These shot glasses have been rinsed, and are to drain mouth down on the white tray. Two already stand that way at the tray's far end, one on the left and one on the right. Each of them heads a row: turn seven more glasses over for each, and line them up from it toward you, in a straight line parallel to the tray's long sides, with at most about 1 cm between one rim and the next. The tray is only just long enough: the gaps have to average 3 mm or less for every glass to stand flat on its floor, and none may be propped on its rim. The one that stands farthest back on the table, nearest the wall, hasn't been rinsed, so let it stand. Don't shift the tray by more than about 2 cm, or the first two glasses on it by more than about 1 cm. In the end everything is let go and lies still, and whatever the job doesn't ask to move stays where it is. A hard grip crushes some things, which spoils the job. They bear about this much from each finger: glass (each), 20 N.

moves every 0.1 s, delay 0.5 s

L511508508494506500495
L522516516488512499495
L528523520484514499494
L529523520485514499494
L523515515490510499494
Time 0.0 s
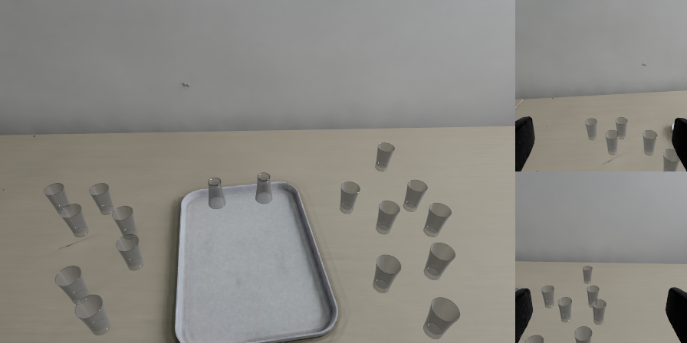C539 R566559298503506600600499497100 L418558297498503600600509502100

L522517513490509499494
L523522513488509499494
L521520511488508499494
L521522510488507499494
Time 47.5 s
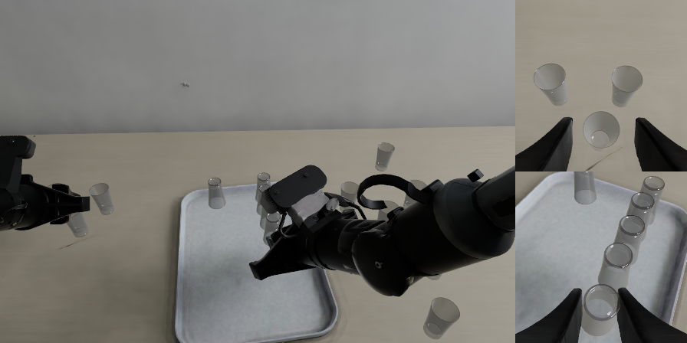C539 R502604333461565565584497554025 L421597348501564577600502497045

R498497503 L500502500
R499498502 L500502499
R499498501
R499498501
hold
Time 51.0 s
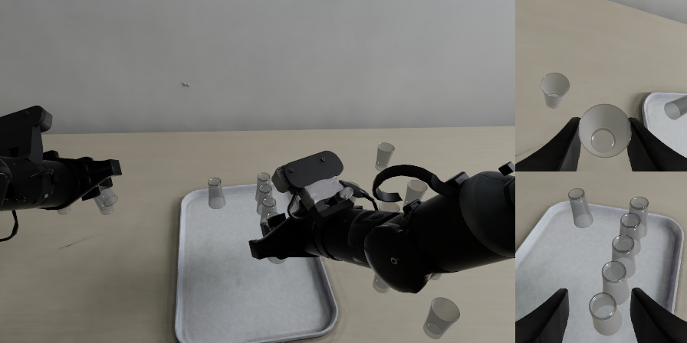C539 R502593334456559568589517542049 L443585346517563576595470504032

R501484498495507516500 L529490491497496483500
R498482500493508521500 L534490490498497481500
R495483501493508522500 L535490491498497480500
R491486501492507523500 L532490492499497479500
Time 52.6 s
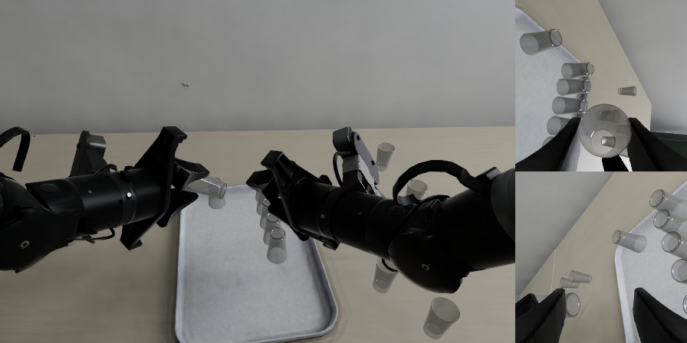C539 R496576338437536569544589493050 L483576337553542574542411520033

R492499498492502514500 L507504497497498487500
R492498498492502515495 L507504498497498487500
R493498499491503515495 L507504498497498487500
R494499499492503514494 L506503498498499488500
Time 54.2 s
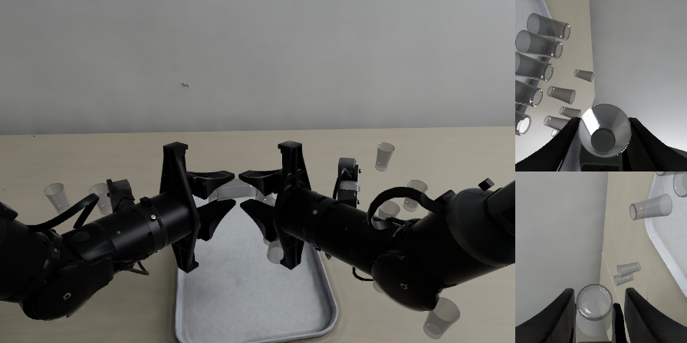C539 R493574340431523568502595469036 L492577336562523575503404528033

R501498502500500500495
R501498502500500500494
R500499501500499500494
R500499501500500500494
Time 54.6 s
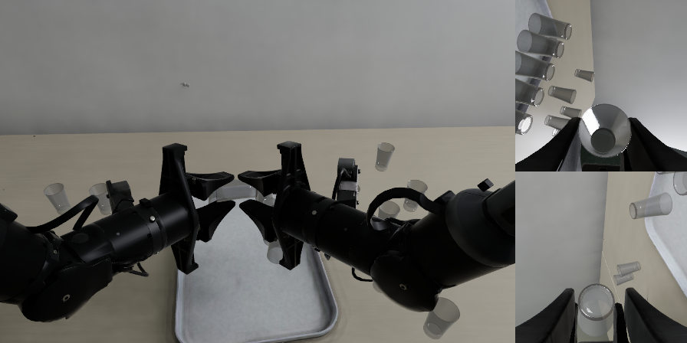C539 R493574340431523568502595469036 L491578336562523575502404528033

R500499501500500500494
R500499500500500500495
hold
R507498500502499496500 L487497502501501504514
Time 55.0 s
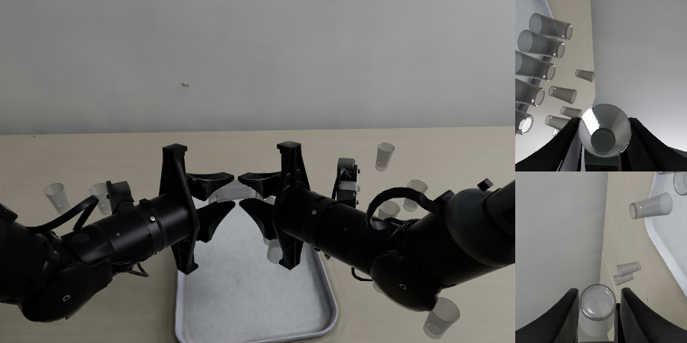C539 R493574340431523568502595469028 L491578335562523575503404528033

R514496499505498491507 L474495504501503509514
R520496496508497488500 L463496508502503512507
R521499491508496486500 L459499510502502514500
R519502489507496487500 L463501509501501513500
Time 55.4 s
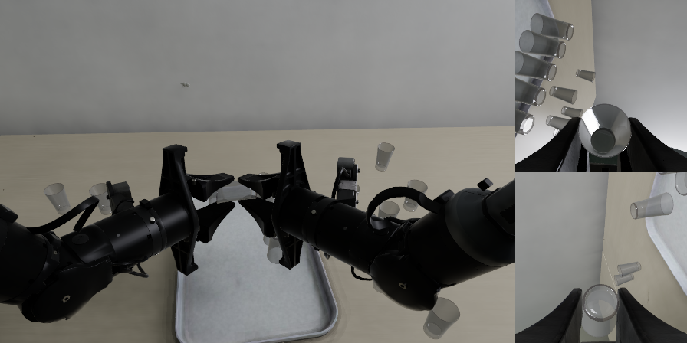C539 R493574340431523568502595469025 L491578335562523575503404528033

R516505486507495485500 L463502510501500515500
R515507483508494483500 L461503512502500517500
R512508484507494485500 L467502512502500515500
R509513483507493484500 L467501515504501517500
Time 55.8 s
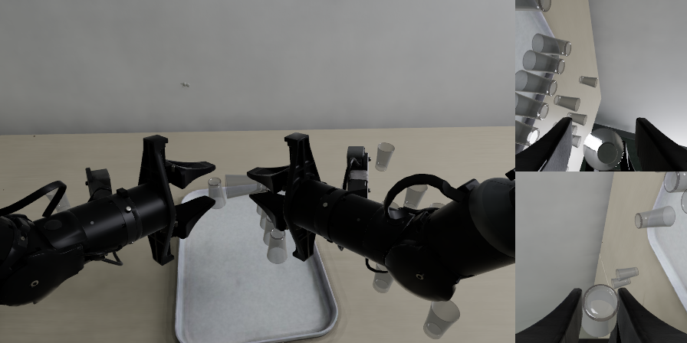C539 R497572340432525569511596476025 L481576338562527574512404525045

R507517482508492482500 L464501517505502519500
R505514485506493485500 L472500514504501516500
R504516487506493484500 L471502514504501518500
R502518488507492482500 L468503516505501521500
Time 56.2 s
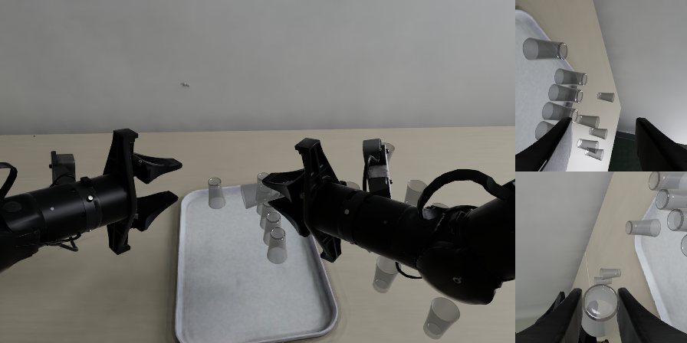C539 R501572335432531567528595484025 L469579342558536574528407523045

R502522488509491479500 L464504519506501524500
R501524489510490477500 L463506519506501526500
R500524491511490477500 L466509518505501526500
R500525493510491477500 L467511518504501526500
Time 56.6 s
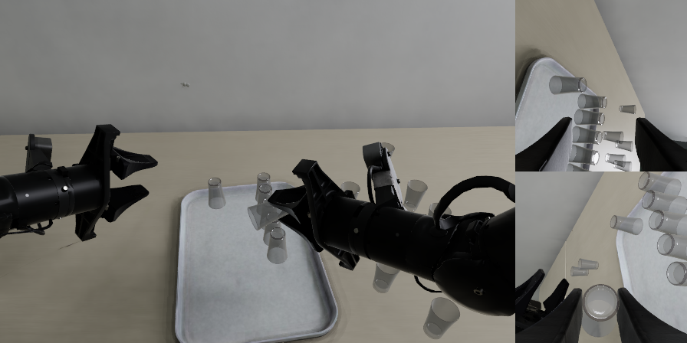C539 R502577331433537564544590494025 L460580346553542574543412519045

R500524496510492477500 L469512517504501526500
R500523498510492477500 L469511516504500527500
R500520500511492477500 L471511515504500527500
R500518501511493478500 L471510515504499526500
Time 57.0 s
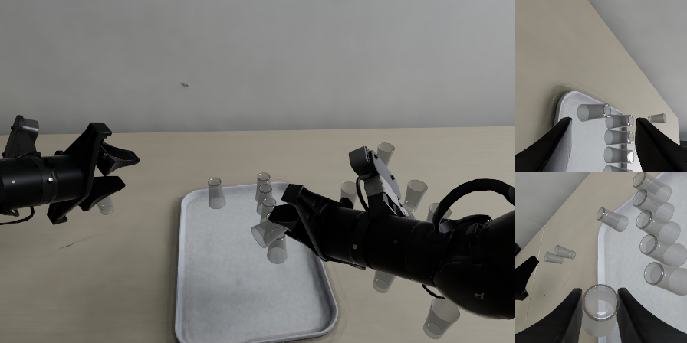C539 R502583327436545562563577509025 L449582351544549576564424511045

R500517501511493478500 L474511513502500525500
R500516501511492478500 L477511512501500525500
R500515501511492478500 L480511510500501524500
R501514501510492479500 L485512508499502522500
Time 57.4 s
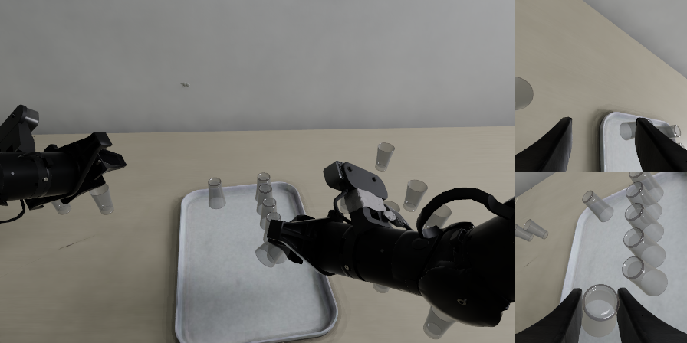C539 R501591326442554562579557524025 L441586356532555577584445505045

R501511501507494485500 L490509505499502515500
R501510501505494486500 L493508503498502512500
R500509500505495487500 L495507503498502511500
R500509500506494486500 L496508503498503512500
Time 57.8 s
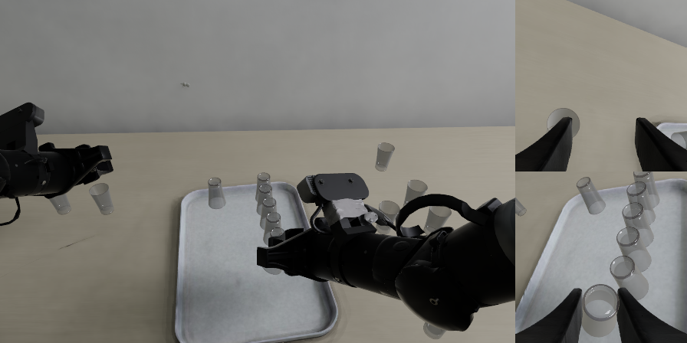C539 R501596326450559564587532538025 L432590360517559579595470502045

R500508499504496490500 L498506502498502509500
R500508500504495490500 L499507501497502508500
R500508500504495489500 L499507501497503509500
R500508500504495488500 L499508501497504510500
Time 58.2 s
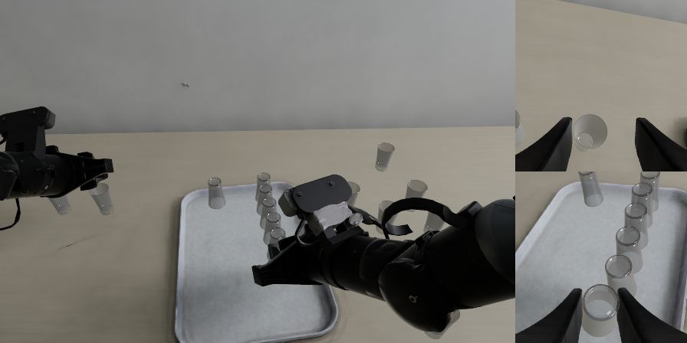C539 R502599326456562565588514546025 L429593361510562578599486498045

R500507499502497492500 L500506501498503506500
R500506499501498496500 L501503500498501503500
R500505499 L502501500
R500504499 L502500501
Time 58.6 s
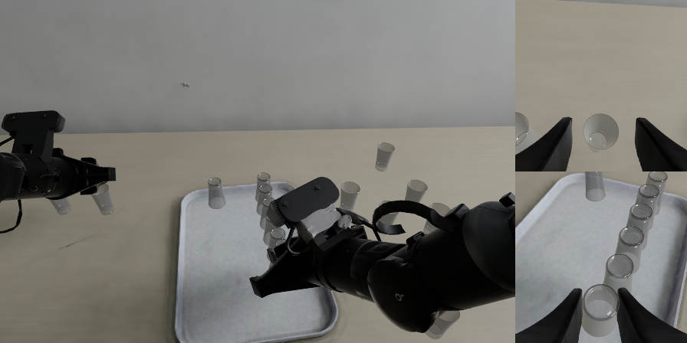C539 R502601326459563566586502552025 L428595361506563577600497494045

R500504499 L502500501
R500503499 L502500501
R500502499
hold
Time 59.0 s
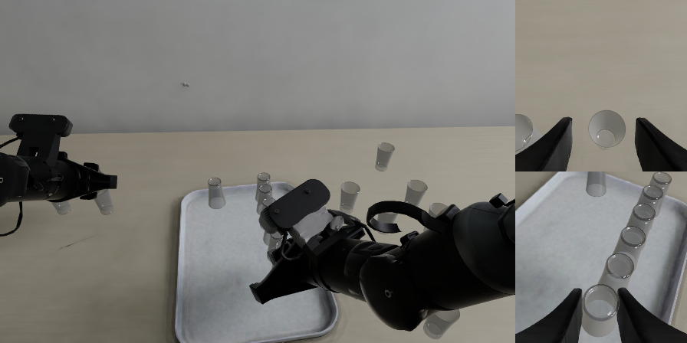C539 R502602326461564566584495554025 L427597361505565576600503491045

hold
hold
hold
hold
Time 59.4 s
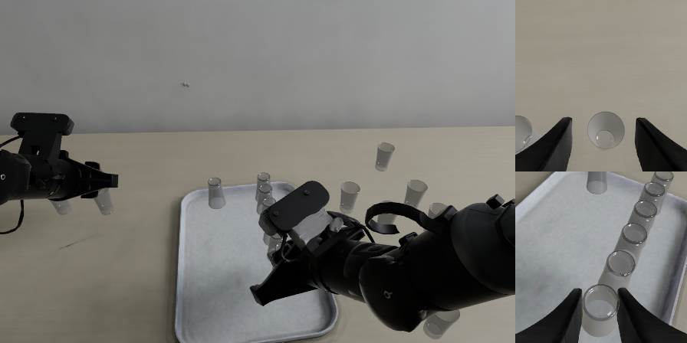C539 R502603326461565566584495554025 L427597361505565576600503492045

R500505501499500501500 L501510503
R500510502 L501520507
R500510502499500502500 L501523509501500499495
R501507503 L501519511502500499495
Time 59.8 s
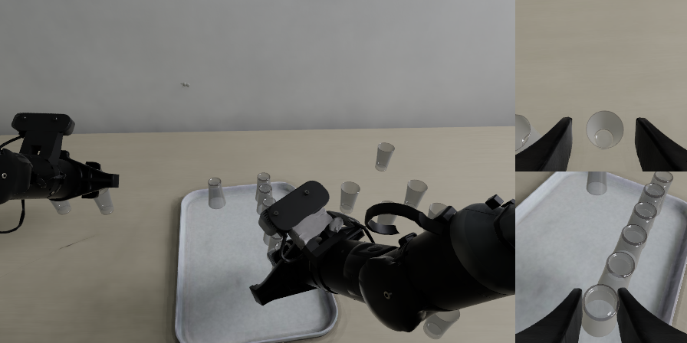C539 R502603326461564566584495554025 L428597361505565575600503492045

R501503503 L501511510503500499494
R502501502 L501506508
R503500502 L501501506503500500494
R503500502 L501498504503500500494
R503500502 L500496504502500500494
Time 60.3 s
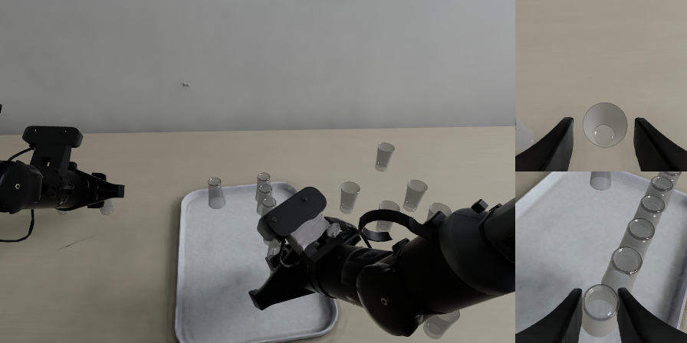C539 R501606326459564565583496556025 L428605362505568574600502492041

R502500501 L500496503502500500495
L500496503
L500497502
L500498502
